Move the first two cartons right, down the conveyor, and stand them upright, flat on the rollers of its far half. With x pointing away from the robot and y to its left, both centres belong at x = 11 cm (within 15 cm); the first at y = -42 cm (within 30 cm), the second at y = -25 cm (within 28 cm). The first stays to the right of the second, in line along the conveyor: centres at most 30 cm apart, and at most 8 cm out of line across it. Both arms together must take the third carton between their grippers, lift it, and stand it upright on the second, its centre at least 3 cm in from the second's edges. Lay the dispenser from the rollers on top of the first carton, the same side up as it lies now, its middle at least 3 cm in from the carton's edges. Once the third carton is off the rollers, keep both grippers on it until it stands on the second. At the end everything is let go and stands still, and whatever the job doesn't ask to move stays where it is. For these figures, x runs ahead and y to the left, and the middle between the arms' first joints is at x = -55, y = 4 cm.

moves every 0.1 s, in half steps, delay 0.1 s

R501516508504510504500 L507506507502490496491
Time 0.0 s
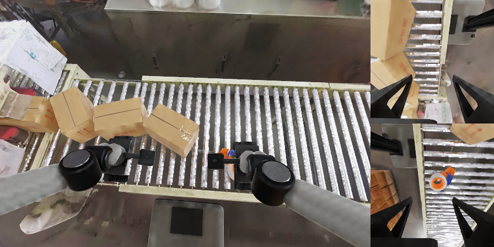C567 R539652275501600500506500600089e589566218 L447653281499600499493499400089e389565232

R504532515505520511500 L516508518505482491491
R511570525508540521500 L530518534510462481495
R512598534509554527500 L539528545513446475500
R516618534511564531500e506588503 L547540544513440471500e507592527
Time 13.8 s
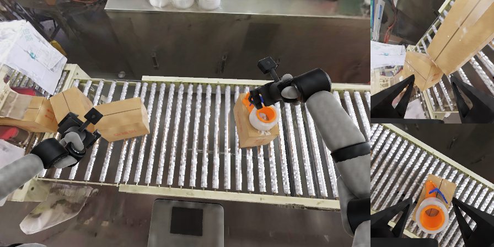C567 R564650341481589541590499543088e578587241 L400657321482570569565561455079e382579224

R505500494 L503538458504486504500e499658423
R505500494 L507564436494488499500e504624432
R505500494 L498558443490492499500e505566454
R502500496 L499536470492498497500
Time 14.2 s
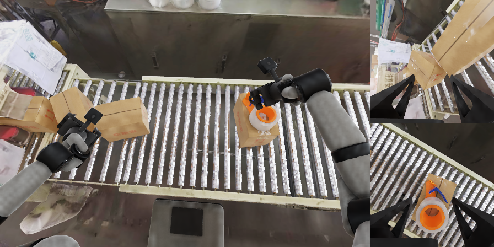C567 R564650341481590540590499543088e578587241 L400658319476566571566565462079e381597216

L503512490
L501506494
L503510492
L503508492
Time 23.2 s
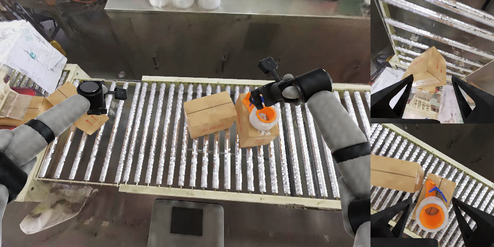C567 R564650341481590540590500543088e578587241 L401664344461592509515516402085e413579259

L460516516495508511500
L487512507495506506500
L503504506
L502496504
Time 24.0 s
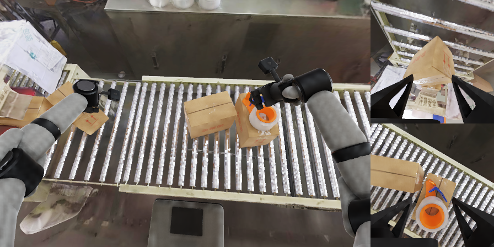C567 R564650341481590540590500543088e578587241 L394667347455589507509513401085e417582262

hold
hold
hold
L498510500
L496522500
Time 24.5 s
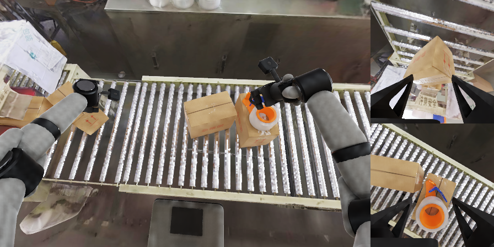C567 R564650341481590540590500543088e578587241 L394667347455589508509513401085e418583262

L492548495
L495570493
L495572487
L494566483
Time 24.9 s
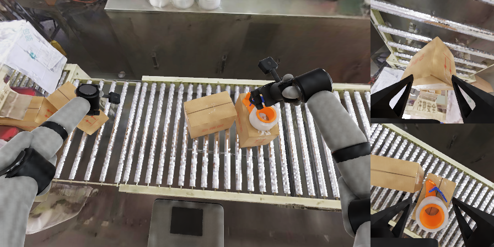C567 R564650341481590540590500543088e578587241 L391675346455589507510513401085e420587263

L489540477500506498500
L483520468500510498500
L477506455498514496500
L466498448498516498500
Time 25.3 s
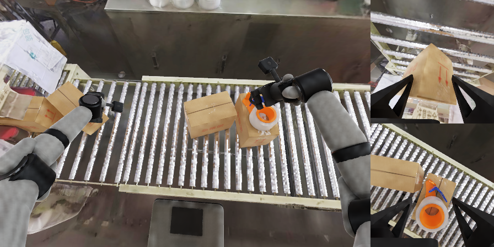C567 R564650341481590540590500543088e578587241 L392682342457590511501513401086e416590260

L457498439496516500500
L453500436494516499500
L451500436494516497500
L449498438494516499500
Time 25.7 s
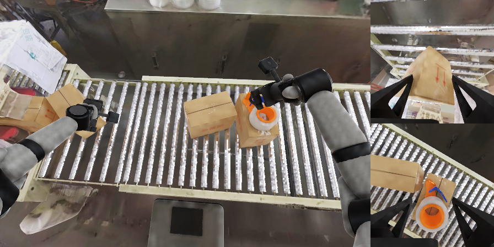C567 R564650341481590540590500543088e578587241 L391682334463591516486512402086e405584253

L445498437494514499500
L444498439494514499500
L442500441494514499500
L440500441494516501500
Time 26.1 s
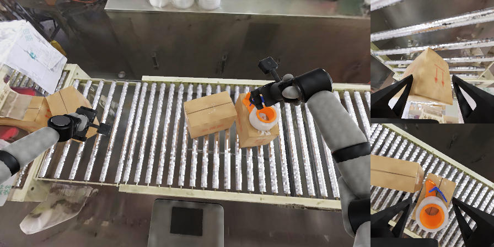C567 R564650341481590540590500543088e578587241 L386681325469593519472510405087e397578246

L442500445496514502500
L443498449496512504500
L460496463496506504500
L475496473496502504500
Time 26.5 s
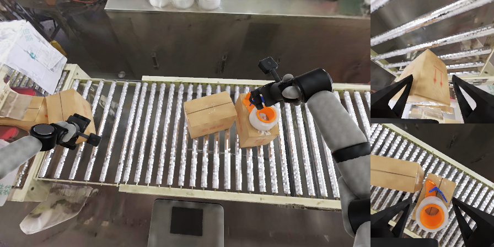C567 R564650341481590540590500543088e578587241 L380681317473594520461508408087e394574240

L492480481
L502462484
L495432491502490498500
L494412499505484492500
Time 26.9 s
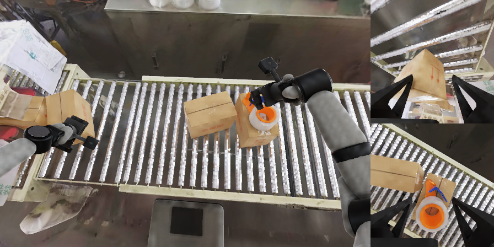C567 R564650341481590540590500543088e578587241 L380677314472594518460506408087e392570238

L478420500506468481500
L470438497509454473500
L460464494510444465500
L453482487508440463500
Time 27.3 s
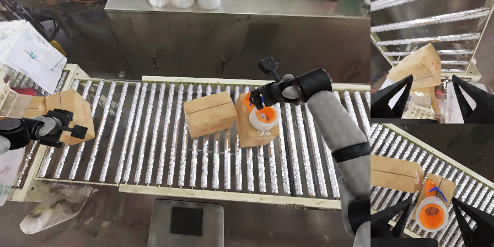C567 R564650341481590540590500543088e578587241 L378663314483597517485515402087e390563232

L451498488510438463500
L450506482508438463500
L451508486508438461500
L449506488510438461500
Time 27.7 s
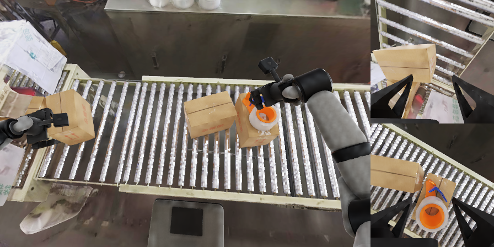C567 R564650341481590540590500543088e578587241 L370661313503598520530519407087e388564230

L451512488510438463500
L451516484508438463500
L453526487508440463500
L453534489508442465500
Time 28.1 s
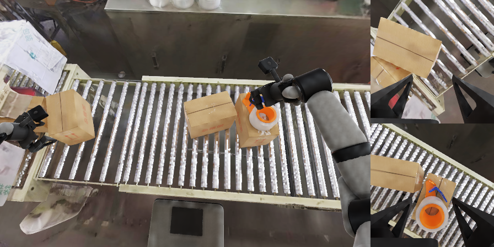C567 R564650341481590540590500543088e578587241 L362662312519593532570510429087e386567229

L463536488505458476500
L479532492502472484500
L496518500501486490500
L498508500500492496500
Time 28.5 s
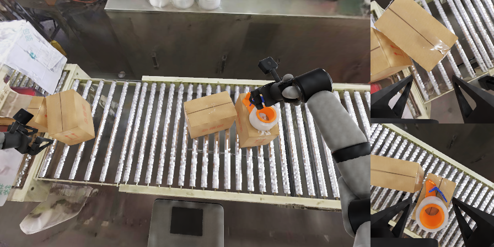C567 R564650341481590540590500543088e578587241 L356667311524588541586500449087e386572230

L496504498
L496504498
L496504498
L498502498
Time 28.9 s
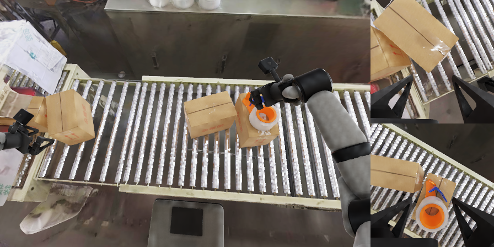C567 R564650341481590540590500543088e578587241 L356668311524588541587499451087e386573230

L498502500
hold
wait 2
L501498506500496500500
L504496515500492500500
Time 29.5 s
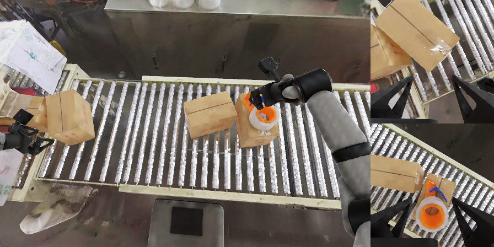C567 R564650341481590540590500543088e578587241 L355668311523588541588499452087e386573230

L511508523502490500500
L517518532502488498500
L521544525502494498500
L519568512
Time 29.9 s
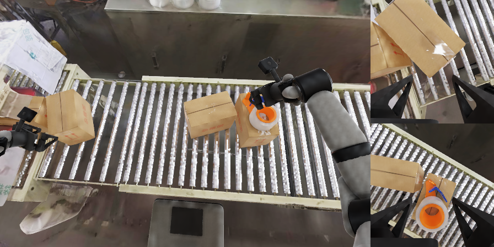C567 R564650341481590540590500543088e578587241 L357671315520588543591500459087e387576232

L522574498
L532560500
L544526505
L552506502
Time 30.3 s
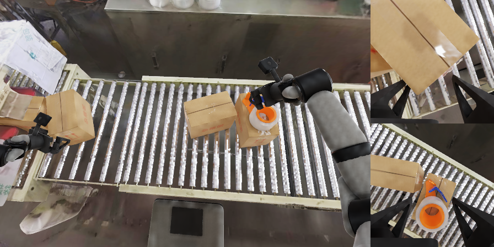C567 R564650341481590540590500543088e578587241 L361683315519588543592500461087e388583234

L570500500
L586500502501504494500
L598498509501506492500
L599496513501506492500
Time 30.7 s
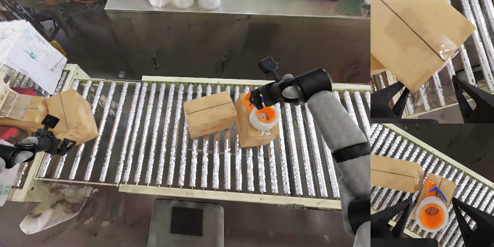C567 R564650341481590540590500543088e578587241 L368684313515589543593503463087e387580232

L600494519503506492500
L600494523503506494500
L597492529503506494500
L599490533503508492500
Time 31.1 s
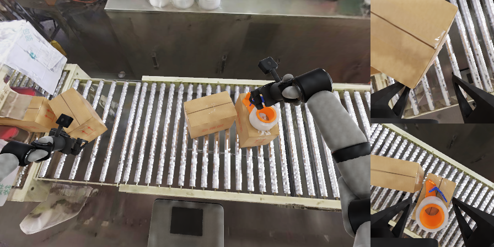C567 R564650341481590540590500543088e578587241 L380684313514590542593503463087e387579232

L602490540505506492500
L602490544505504492500
L590488540505502492500
L578484537505502491500
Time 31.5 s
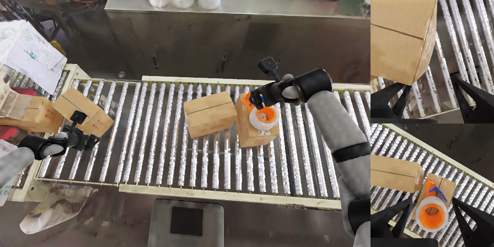C567 R564650341481590540590500543088e578587241 L392685317514590542593502464087e388581234

L554482520505502492500
L536480504507504495500
L523482495505504494500
L509486489e497478494
